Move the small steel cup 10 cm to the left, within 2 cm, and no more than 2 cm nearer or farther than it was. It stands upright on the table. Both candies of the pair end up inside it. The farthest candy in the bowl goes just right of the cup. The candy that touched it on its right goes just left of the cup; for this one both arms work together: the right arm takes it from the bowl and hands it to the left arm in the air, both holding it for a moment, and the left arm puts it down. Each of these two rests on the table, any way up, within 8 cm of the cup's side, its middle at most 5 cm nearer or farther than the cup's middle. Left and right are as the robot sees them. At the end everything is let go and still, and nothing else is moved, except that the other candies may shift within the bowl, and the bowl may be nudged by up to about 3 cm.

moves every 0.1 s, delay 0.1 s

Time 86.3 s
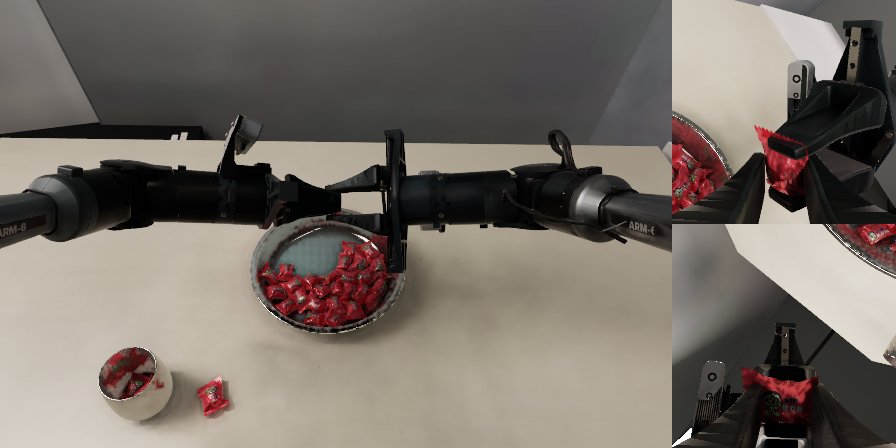C549 R495599350405529515505560420038 L501602351592530527540429442023

R499500499500500500507 L500501498
L500501498
L500501498
hold
R509497499503499497500 L487498495497498502490
R518495498506498494500 L473494491494496504490
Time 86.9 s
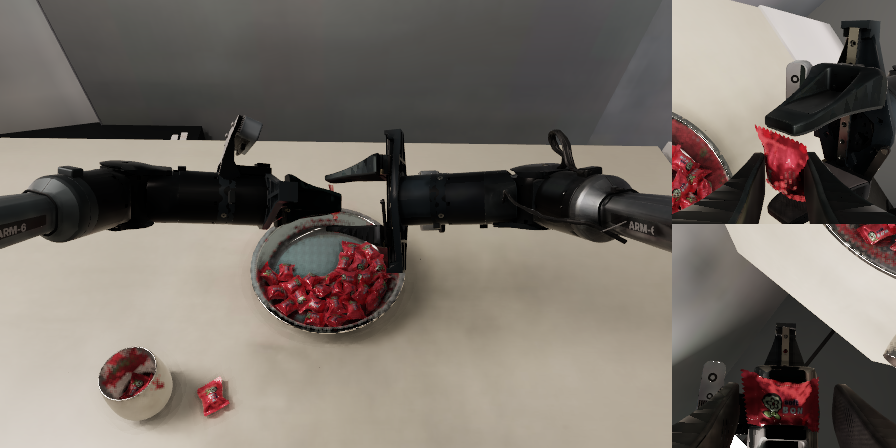C549 R496599350405529515505560420054 L501602350592529527540429442023

R526494497510496489500 L462497487491492507490
R530494496512495486500 L457501484489489509490
R523496497511495488500 L467506486490491508490
R522497498512495488500 L467511487489488510490
R522499500514494486500 L465514487488486511490
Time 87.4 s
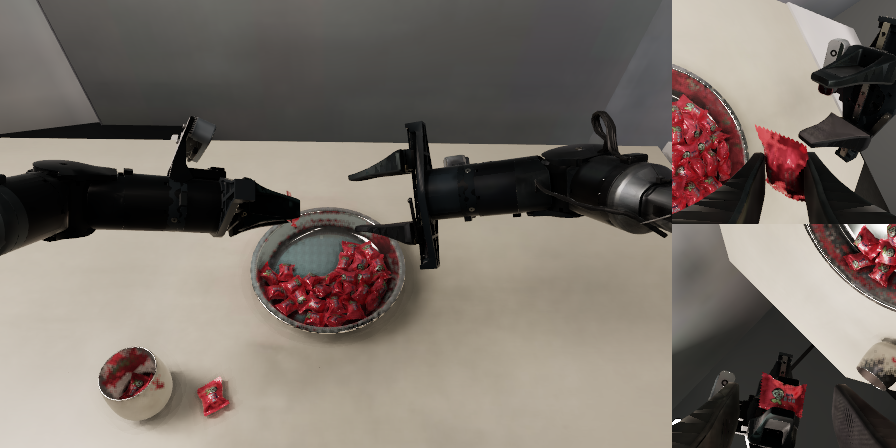C549 R504598349409539515517567428054 L488601345586539532550426455022

R525500501517494483500 L460515485486483513490
R526500501518493482500 L458516485486482513490
R526500502518494482500 L457516485485482513490
R527501504518495482500 L457516485485482513490
R527501505518495482500 L457515486486482514490
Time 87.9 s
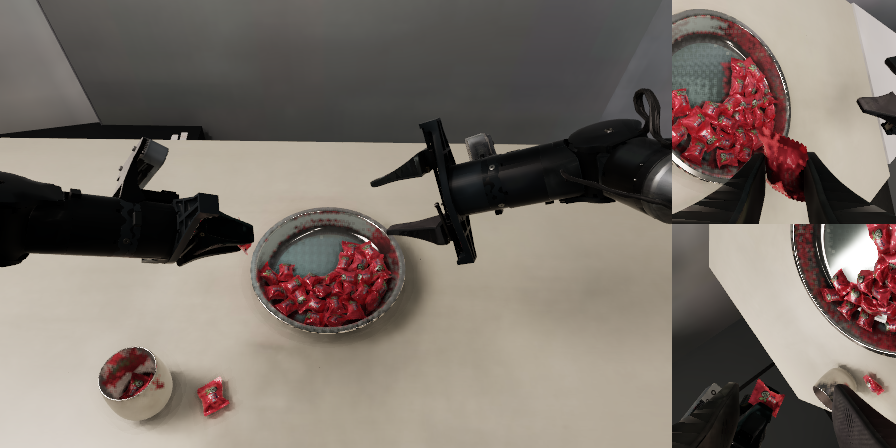C549 R512598347417554515539575446054 L470606336571559539568429483022

R528502506519495481500 L457515486486482514490
R525501507517496483500 L457515486486481514490
R522500507515497486500 L457515485486481514490
R517499507511499490500 L457514485486481514490
R514498507509500492500 L457514485487481513490
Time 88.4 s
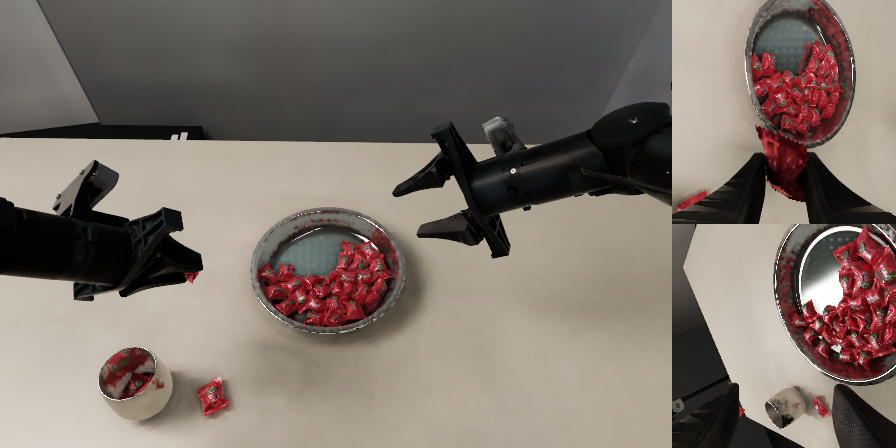C549 R519599347426564519555574462054 L456611329552576539579440510022

R511498507507501494500 L457513484486482513490
R508499506505501496500 L457513483486482513490
R507499506504502497500 L457513482486482513490
R507499506504502497500 L456512483487482513490
R507499506504502497500 L456512484487482513490
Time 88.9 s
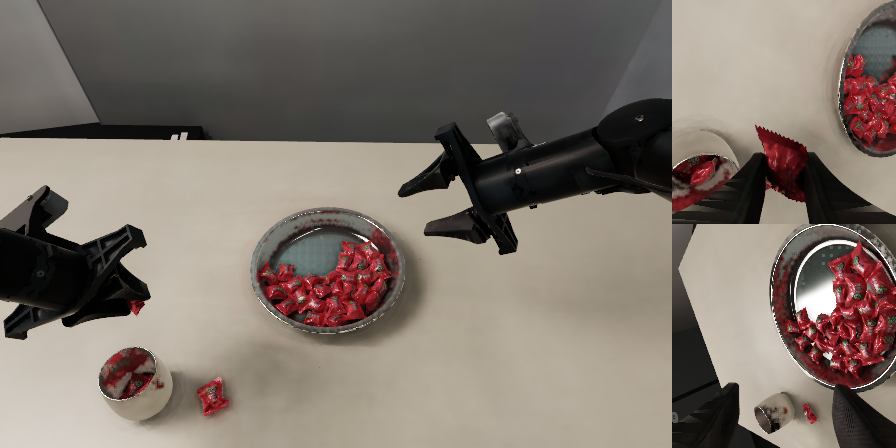C549 R520599347428566521558574466054 L439616320531590532582458538022

R506499505503502497500 L456513483487482514490
R506499505503501497500 L457515483487482514490
R506499505503501498500 L457518483487482514490
R506499505503502498500 L461526484488483513490
R506499505503502498500 L466533484487484512490
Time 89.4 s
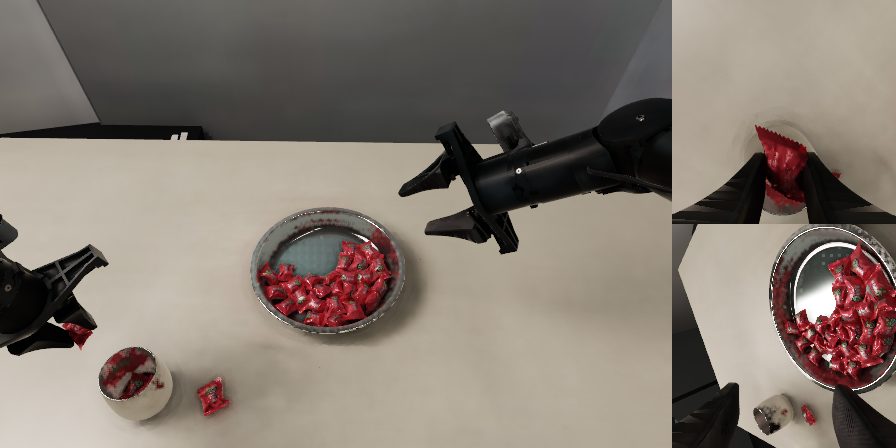C549 R520599347428566521558574466054 L423622311510598519576480562022

R505499505503502498500 L474529488490488510490
R505499505503502498500 L480532494493489509490
R505499505503502498500 L484535498495490509490
R505499505502502498500 L487536499496491508490
R505499505502501498500 L490529500498493507490
